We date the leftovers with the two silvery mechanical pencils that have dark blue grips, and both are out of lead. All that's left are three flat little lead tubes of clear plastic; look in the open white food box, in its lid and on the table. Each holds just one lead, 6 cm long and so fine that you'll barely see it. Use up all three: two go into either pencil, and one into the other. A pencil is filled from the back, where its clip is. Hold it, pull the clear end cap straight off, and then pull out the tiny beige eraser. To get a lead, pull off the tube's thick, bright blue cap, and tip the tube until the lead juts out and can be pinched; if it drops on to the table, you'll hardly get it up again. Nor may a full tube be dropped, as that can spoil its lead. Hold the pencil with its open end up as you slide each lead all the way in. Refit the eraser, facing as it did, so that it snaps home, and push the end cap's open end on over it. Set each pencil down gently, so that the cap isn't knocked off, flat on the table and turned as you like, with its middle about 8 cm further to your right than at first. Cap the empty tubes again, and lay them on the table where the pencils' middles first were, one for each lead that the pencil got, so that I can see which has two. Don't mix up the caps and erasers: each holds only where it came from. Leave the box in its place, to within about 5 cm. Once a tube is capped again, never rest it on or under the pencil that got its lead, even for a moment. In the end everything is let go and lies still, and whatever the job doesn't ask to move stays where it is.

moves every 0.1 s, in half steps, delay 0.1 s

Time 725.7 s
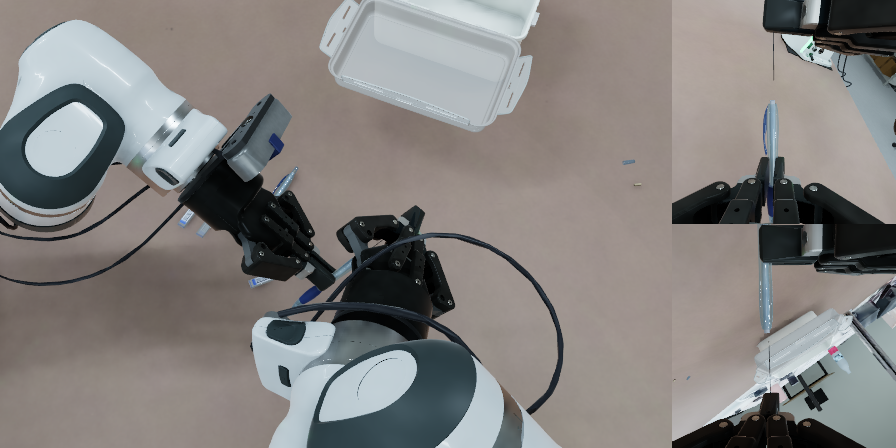C565 R525648319526543587427450546001e599543256 L505670310573550454481450416008e354589321

hold
hold
R504494502
R504494502
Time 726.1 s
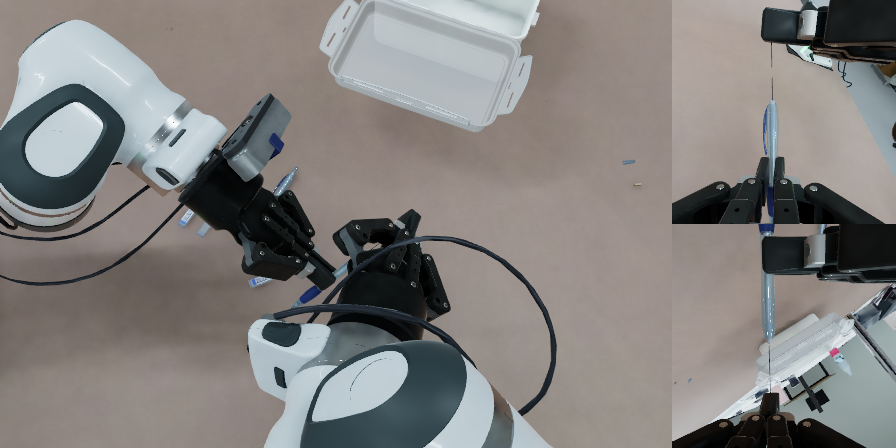C565 R524650319526543586427451547001e598544257 L505670310573550454481450415008e354589321

R503494500
R503496500
hold
hold
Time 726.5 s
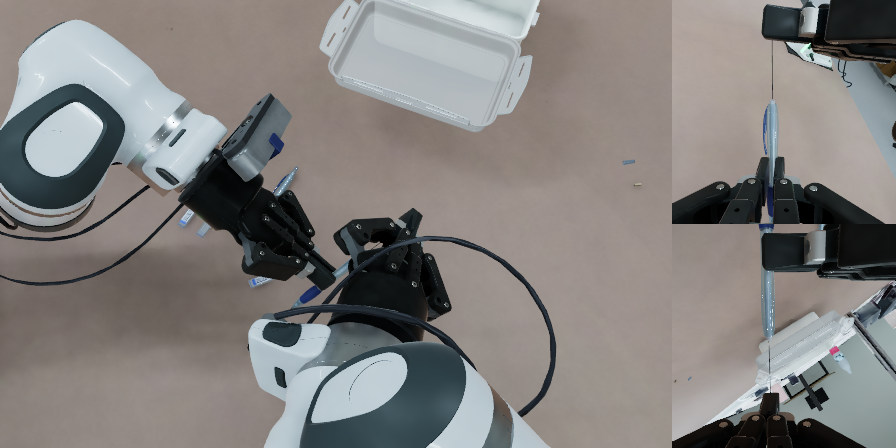C565 R525649319527542587427451547001e598544257 L505670310573550454481450416008e354589321

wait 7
R500498500
R500500500
hold
R497502500
hold
R496504498
R496504498
R494506500
R494506500
R494508500
R494508500
R494508500
R494508500
R496508501
R496508501
R496508501
R496506501
R494504502
R494500502
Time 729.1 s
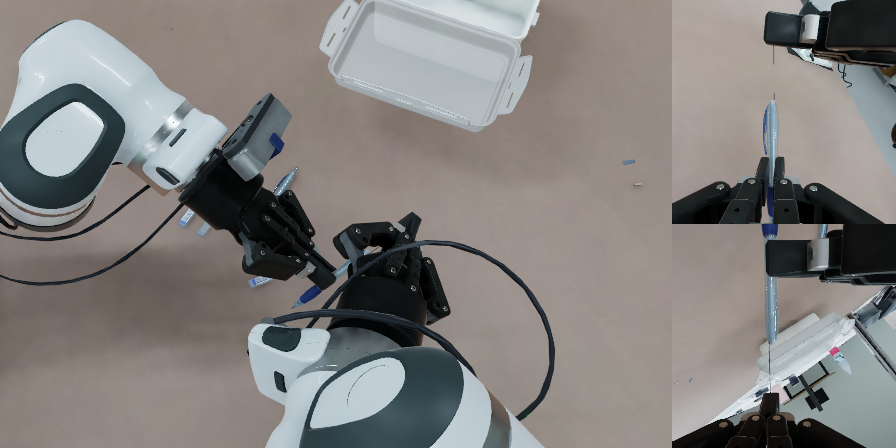C565 R525650318527543586427451547001e597544257 L505670310573550454481450416008e354589321

R495498504
R497498503
hold
hold
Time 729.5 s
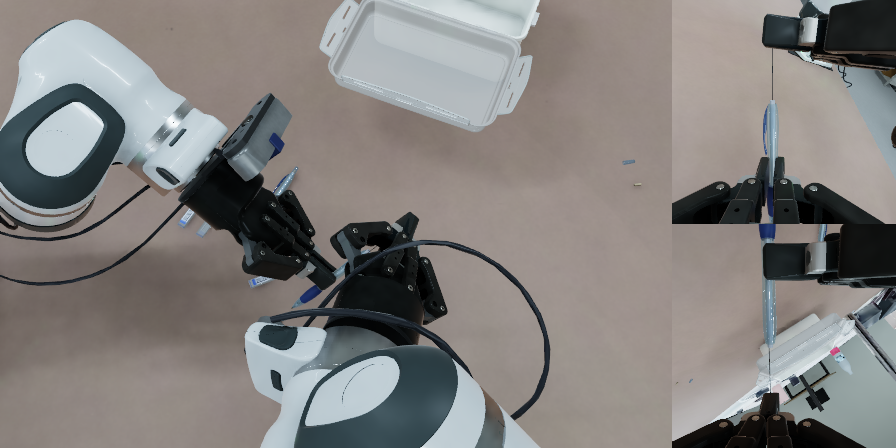C565 R524651318527543586427451547001e597545257 L505670310573550454481450416008e354589321

hold
R498498501
R497500500
R497502500
R494502500
R494504500
R494504500
R494504500
R493504501
R493504501
R493504501
